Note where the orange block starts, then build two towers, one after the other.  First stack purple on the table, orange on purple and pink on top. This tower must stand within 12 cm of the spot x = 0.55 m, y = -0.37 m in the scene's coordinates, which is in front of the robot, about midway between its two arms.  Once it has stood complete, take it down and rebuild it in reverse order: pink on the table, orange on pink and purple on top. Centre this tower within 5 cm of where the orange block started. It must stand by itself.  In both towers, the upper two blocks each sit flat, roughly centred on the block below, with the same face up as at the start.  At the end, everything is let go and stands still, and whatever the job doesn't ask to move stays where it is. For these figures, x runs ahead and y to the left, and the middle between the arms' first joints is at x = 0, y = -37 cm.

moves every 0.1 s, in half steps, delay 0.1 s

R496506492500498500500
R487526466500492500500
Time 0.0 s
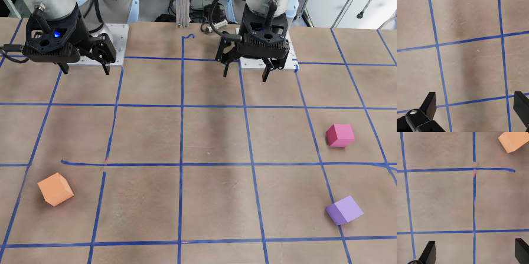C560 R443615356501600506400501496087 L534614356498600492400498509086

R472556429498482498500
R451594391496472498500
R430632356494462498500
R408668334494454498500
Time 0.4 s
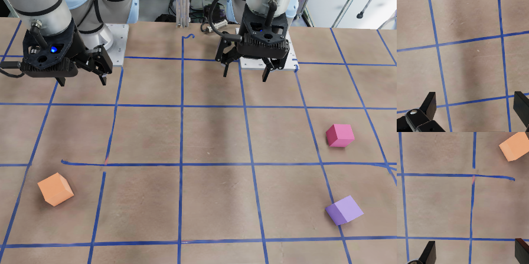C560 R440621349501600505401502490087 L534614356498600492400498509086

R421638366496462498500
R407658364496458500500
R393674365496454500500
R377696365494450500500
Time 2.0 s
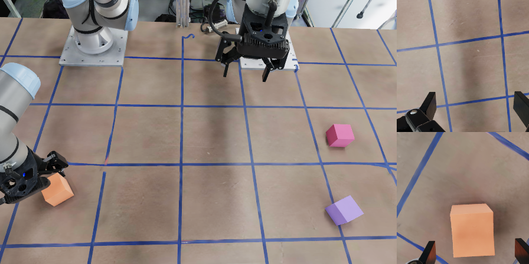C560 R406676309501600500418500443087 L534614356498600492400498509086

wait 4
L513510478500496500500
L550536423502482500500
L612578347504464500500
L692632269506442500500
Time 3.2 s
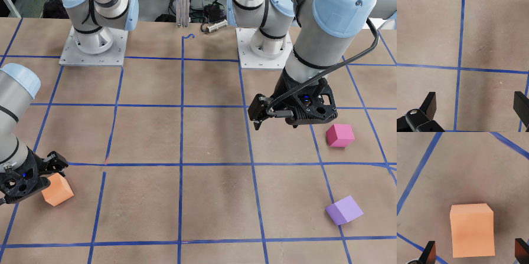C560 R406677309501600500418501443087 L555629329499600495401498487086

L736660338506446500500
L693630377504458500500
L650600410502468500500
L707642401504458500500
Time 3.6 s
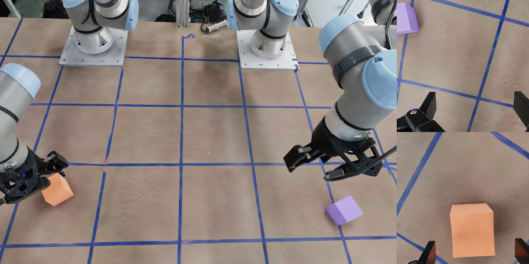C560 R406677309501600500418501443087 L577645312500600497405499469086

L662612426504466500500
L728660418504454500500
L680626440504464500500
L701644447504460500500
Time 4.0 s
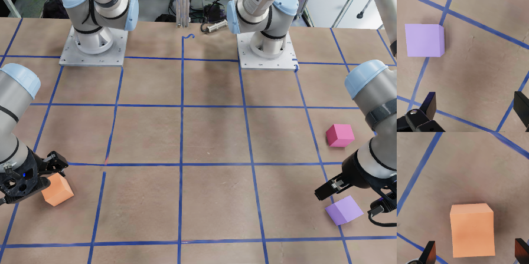C560 R406677309501600500418501443087 L599660302500600498411499455086

L675624462504466500500
L631594475502476500500
L586562486502484500500
L548534491500492500500
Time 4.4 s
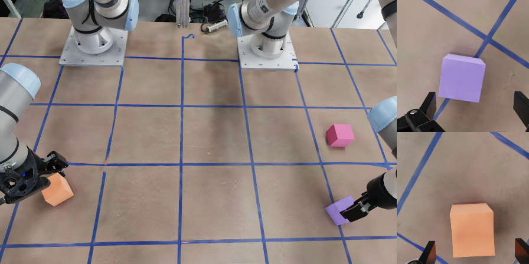C560 R406677309501600500418501443087 L620675297500600500418500443086

L524516495
L512506496
L506502498
hold
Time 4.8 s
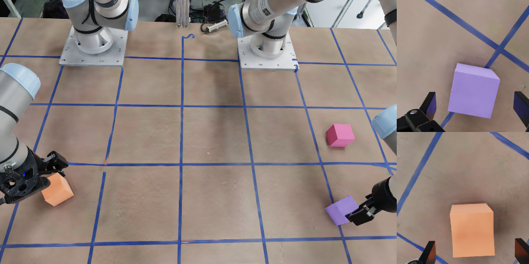C560 R406677309501600500418501443087 L624678297500600500420500441086

hold
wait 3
R500510500 L496508504500508500500
R500520500 L492516508500518500500
R500530500500498500500 L488524512500526500500
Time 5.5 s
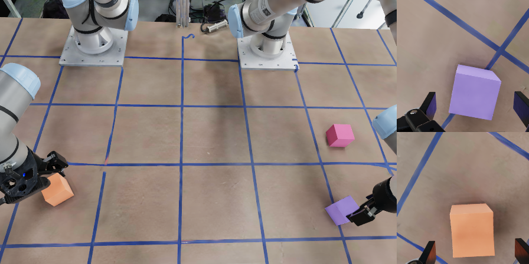C560 R406676309501600499418500443087 L624678296500600500419500441086

R500540504502496500500 L486530514500532500500
R500544504 L486534512500532500500
R500546504 L488534510500528500500
R500546504 L492536508500520500500
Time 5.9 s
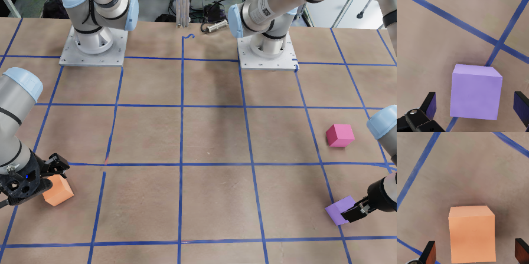C560 R406680309501600499419500442087 L623681298500600500413500451086

R500546504 L494540506502512500500
R500546504 L496542504502506500500
R500546504 L496542504
R500544502 L498540504
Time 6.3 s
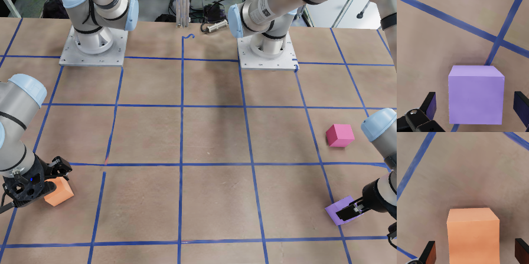C560 R406685309501600499419500442087 L623686298500600500410500456086

R500542502 L498538504
R500534502 L498530502
R500528504 L498524502
R500520504500498500460 L498516502500502500460
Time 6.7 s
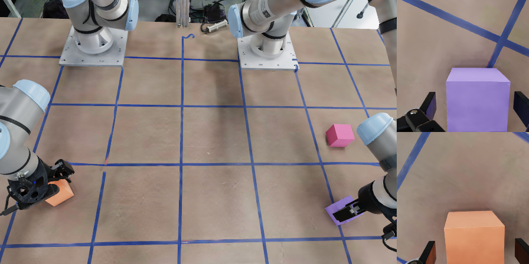C560 R406689309501600499419500441087 L623690298500600500410500456086

R500514504500498500460 L498512502500502500460
R500510504502500500460 L498508502500502500460
R500508504 L498506502
R500506504502500500460 L498504504500500500460
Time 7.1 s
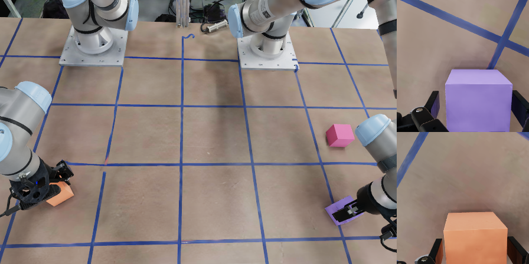C560 R406690309501600499419500441065 L623691298500600500410500457072

R500506504502500500460 L498504504502500500460
R500504502500500500460 L498504504502500500460
R500502500500500500460 L498502502502500500460
R500500500500500500460 L498502502502500500460
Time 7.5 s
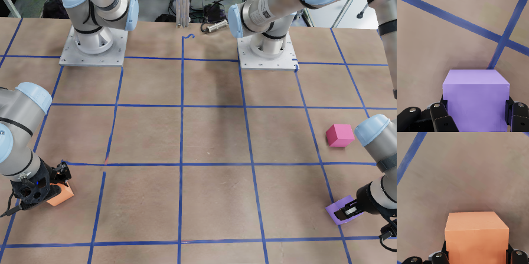C560 R406691309501600500419500441053 L623691298500600500410500457055

hold
hold
hold
hold
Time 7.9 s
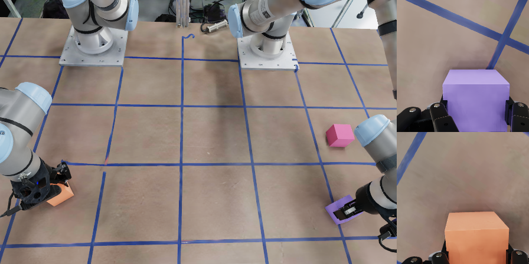C560 R406691309501600500419500441053 L622691299500600501410500457055

R500482500 L500482498
R500466500 L500466498
R516440504 L484438504
R530414505 L472414505
R558402511 L444400513
R582398520 L421396520
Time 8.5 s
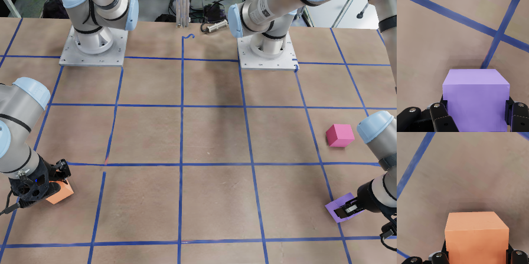C560 R407686310501600501419501441053 L621687299500600502410501457055

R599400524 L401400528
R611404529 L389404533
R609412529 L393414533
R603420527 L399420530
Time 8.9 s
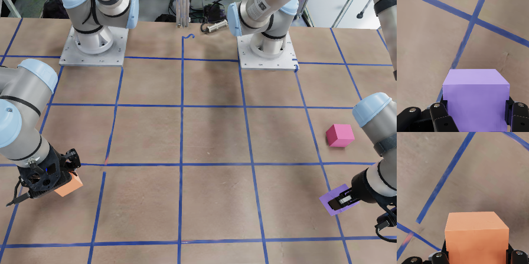C560 R418675313501600501419501441053 L610675302500600501410501457055

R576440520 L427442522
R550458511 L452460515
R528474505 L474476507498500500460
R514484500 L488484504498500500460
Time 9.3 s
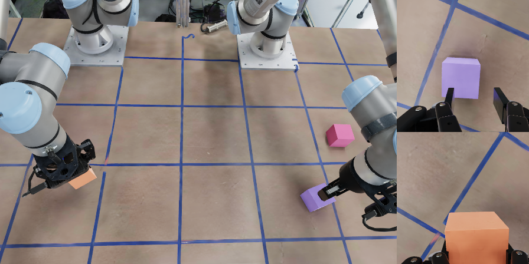C560 R428668316501600501419501441053 L600668305500600501410501457043

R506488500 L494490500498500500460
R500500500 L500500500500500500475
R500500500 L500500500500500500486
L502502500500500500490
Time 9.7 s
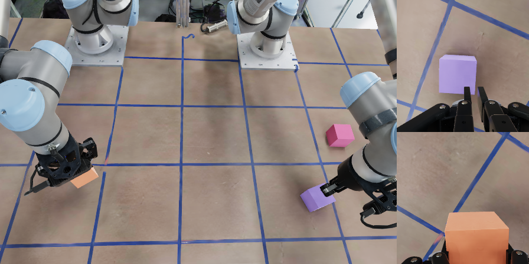C560 R430667316501600500419501441053 L599667306500600501410500457007

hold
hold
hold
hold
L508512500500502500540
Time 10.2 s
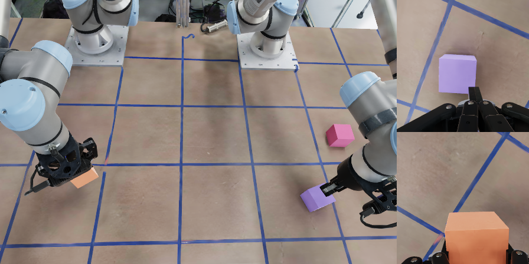C560 R430667316501600500419500441053 L598667306500600501410500457000

L512520502500504500540
L512520502500504500540
L514526504500504500540
L514528504500504500540
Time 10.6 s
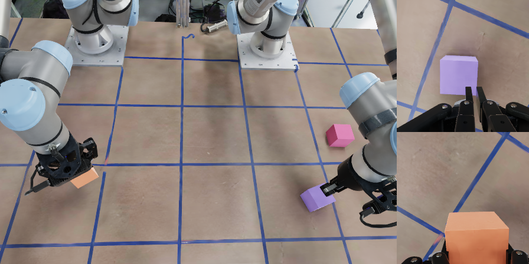C560 R430667316501600500419500441053 L599668306500600500409500458014

L514528504500504500540
L514528504500504500540
L514526504500504500540
L512526504500504500540
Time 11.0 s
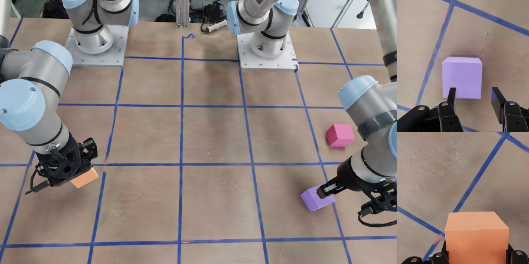C560 R430667316501600500419500441053 L601670306500600500408500460048

L512524504500504500533
L510522504502502500519
L510520504502502500509
L510520504502502500505
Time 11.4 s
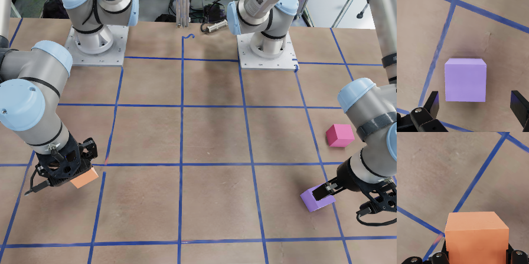C560 R430667316501600500419500441053 L602673307500600500408500461082

L510518504
L508518502
L508516502
L508514502500502500500
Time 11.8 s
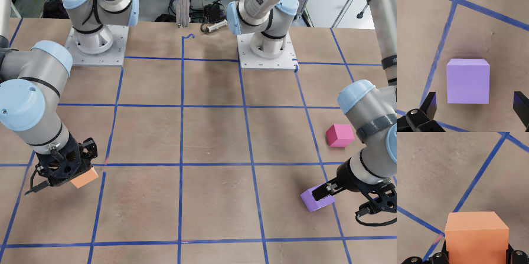C560 R430667316501600500419501441053 L603674307500600500408501462086

L506514502
L506514502
L506514502
L506512502
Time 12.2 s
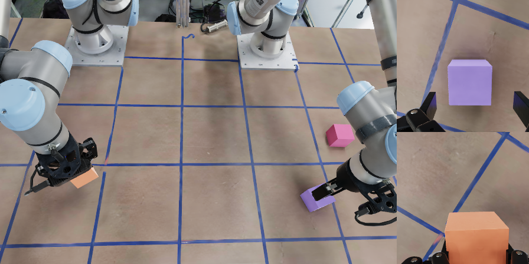C560 R430667316501600500419500441053 L603675307501600500407500462086

L506512502500502500500
L504512502
L504514502
L504514502
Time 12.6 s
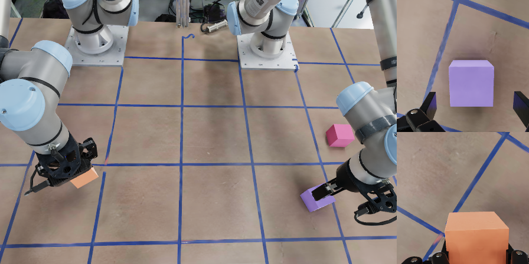C560 R430667316501600500419500441053 L604676308501600500407500463086

L504512502
L504512500
L504512500
L502510500
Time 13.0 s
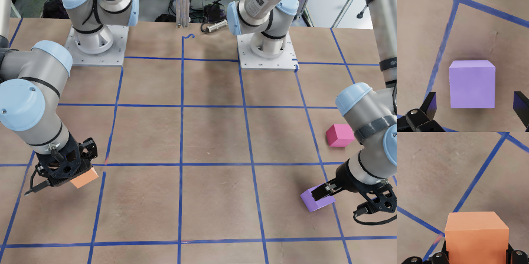C560 R430667316501600500419500441053 L604677308501600500407500463086

L502508500
L502508502
L502506502
L502506502
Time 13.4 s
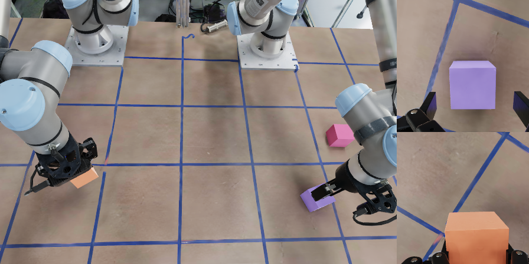C560 R430667316501600500419500441053 L604678308501600500407500463086

L502504500
hold
hold
hold
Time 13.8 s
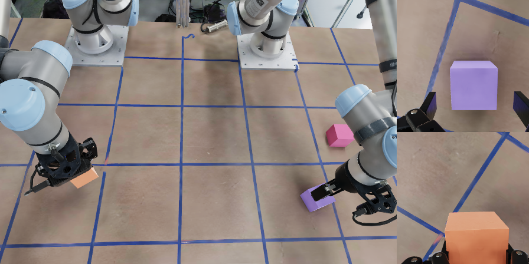C560 R430667316501600500419500441053 L604679308501600500407501463086

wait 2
L500508498
L500518498
L500530498500498500500
L500538500
L500544502
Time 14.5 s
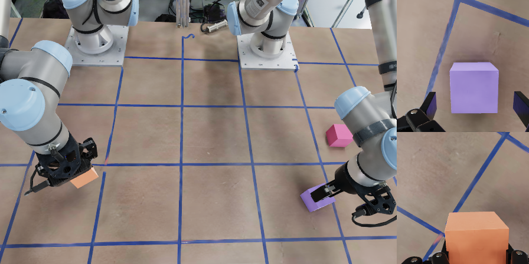C560 R430667316501600500419500441053 L604680307501600500407500463086

L500544502
L500546502
L500546502
L500544502
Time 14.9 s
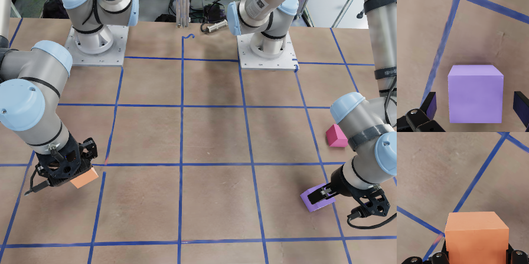C560 R430667316501600500419500441053 L604685307501600500407500463086

L498542502
L498534502
L498526502
L498518502500498500460
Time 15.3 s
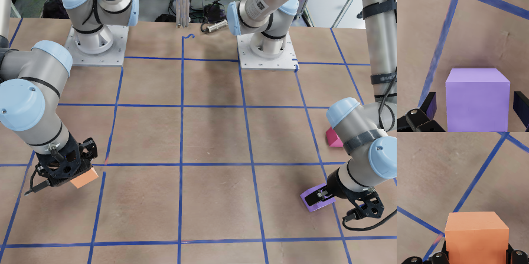C560 R430667316501600500419500441053 L605690307501600500407500463086

L498512502500498500460
L498508502500500500460
L500504502
L500504502500500500460
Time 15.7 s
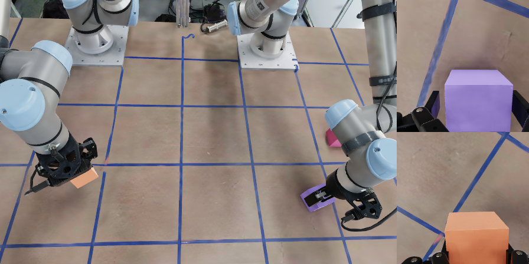C560 R430667316501600500419500441053 L604691307501600500407500462072

L500502502500500500460
L500502502500500500460
L500500502502500502460
L500500502500500500460
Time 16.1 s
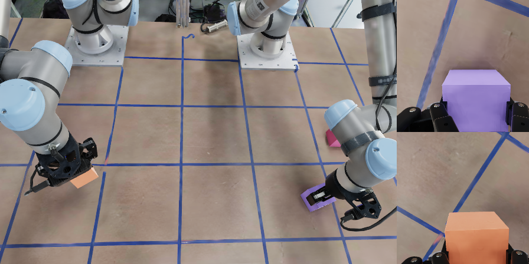C560 R430667316501600500419500441053 L604692308501600500407500462055

hold
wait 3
L500480500
L500460500
L482432504
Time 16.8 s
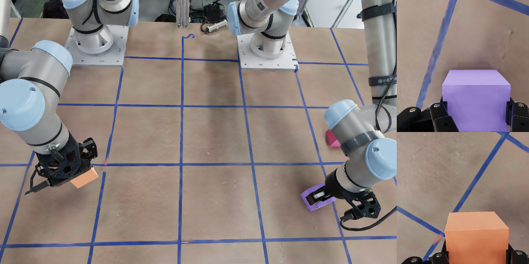C560 R430667316501600500419500441053 L604692308500600500407500462055

L462408507
L430398514
L403394522
L393402523
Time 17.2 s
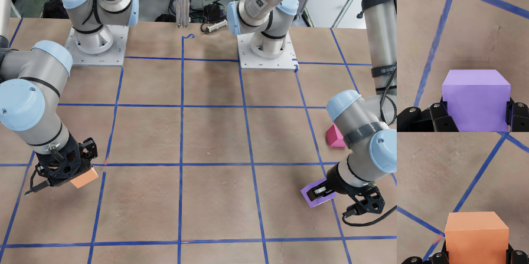C560 R430667316501600500419500441053 L600683309500600500407501462055

L393412525
L417438522
L446460515
L468476509
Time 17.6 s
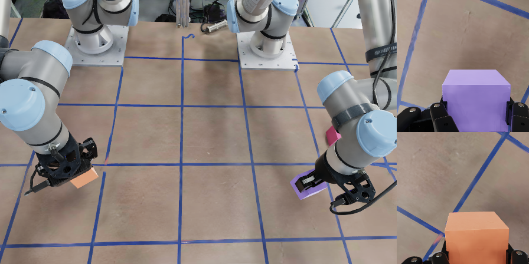C560 R430667316501600500419500441053 L589672312501600500407500462055

L484486504
L490492502
L494494500
L496496500
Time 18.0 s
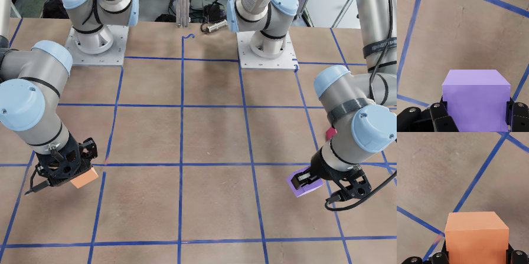C560 R430667316501600500419500441053 L586671313501600500407501462055

hold
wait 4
L478506497500502502490
L412516500500510500490
L318534507500520500490
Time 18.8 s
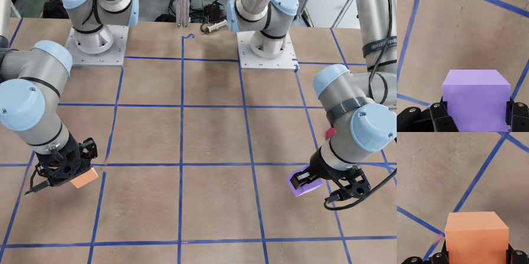C560 R430667316501600500419500441053 L585670313500600500407500462055

L217554525502532500490
L251550528502528500490
L197560556502534500490
L273546550502526500490
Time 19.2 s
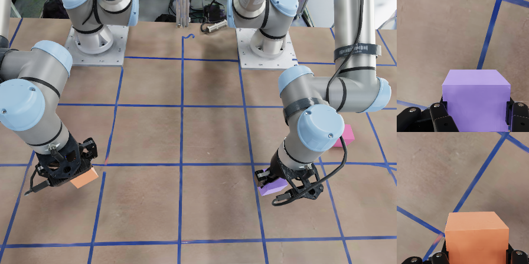C560 R430667316501600500419500441053 L559674314500600500404500472055

L228556579500532500490
L296544565500524500490
L264550592500528500490
L267552604502528500490
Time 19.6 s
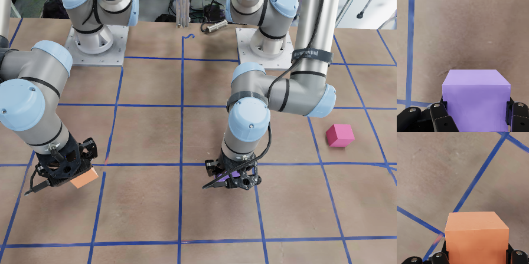C560 R430667316501600500419500441053 L529679321500600500401500484055

L316542587502522500490
L352536578502518500490
L407524554502512500490
L445518535500506500490
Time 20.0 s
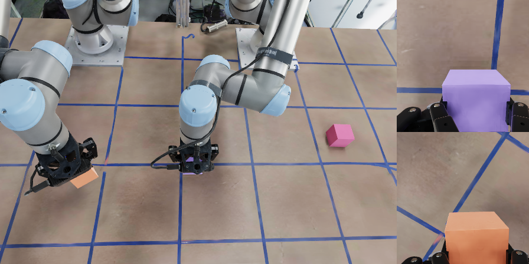C560 R430667316501600500419500441053 L505684331500600500400500494055

L472512519
L486510512
L494508506
L498508504
